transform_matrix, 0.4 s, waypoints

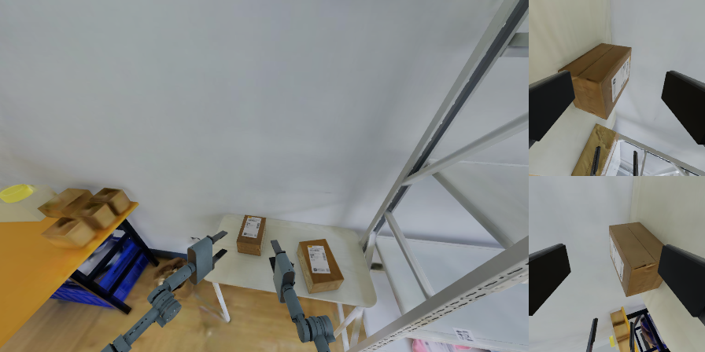R 594 -51 142, 94 22 -27, -29 5 -96, 88. L 632 176 147, 80 -47 -36, 38 -6 92, 88. Base. Camera 168 -1 883, 80 -1 -61, 0 -100 1
right matrix: 0.200 -0.285 0.937 0.594 -0.974 0.047 0.222 -0.051 -0.107 -0.957 -0.268 0.142; gripper: 0.088
left matrix: 0.459 0.376 0.805 0.632 0.879 -0.064 -0.472 0.176 -0.126 0.924 -0.360 0.147; gripper: 0.088
base: 0.000 0.000 0.000

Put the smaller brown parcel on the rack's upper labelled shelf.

right matrix: 0.199 -0.287 0.937 0.594 -0.974 0.048 0.222 -0.051 -0.108 -0.957 -0.270 0.142
left matrix: 0.459 0.376 0.805 0.632 0.879 -0.063 -0.472 0.176 -0.126 0.924 -0.360 0.147; gripper: 0.087
base: 0.016 0.011 0.006
